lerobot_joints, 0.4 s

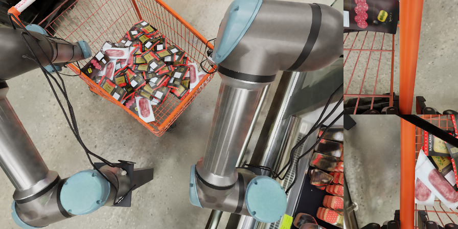R joints 82 -44 105 -151 -90 31, 607 -202 698, -1 0 -100, 63 77 -1, 27. L joints 109 -33 89 -174 -72 -30, 671 704 746, 32 43 -84, -80 60 0, 26. Camera 84 -19 1616, 26 5 -97, 3 -100 -5
{"right_j1.pos": 82.0, "right_j2.pos": -43.8, "right_j3.pos": 104.7, "right_j4.pos": -150.7, "right_j5.pos": -90.3, "right_j6.pos": 31.4, "right_grip.pos": 31, "left_j1.pos": 108.8, "left_j2.pos": -33.3, "left_j3.pos": 89.4, "left_j4.pos": -173.9, "left_j5.pos": -72.4, "left_j6.pos": -29.7, "left_grip.pos": 29}

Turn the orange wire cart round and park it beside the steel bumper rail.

{"right_j1.pos": 83.0, "right_j2.pos": -42.8, "right_j3.pos": 102.2, "right_j4.pos": -149.1, "right_j5.pos": -90.3, "right_j6.pos": 30.4, "right_grip.pos": 70, "left_j1.pos": 110.0, "left_j2.pos": -34.5, "left_j3.pos": 91.9, "left_j4.pos": -175.3, "left_j5.pos": -71.8, "left_j6.pos": -30.7, "left_grip.pos": 67}
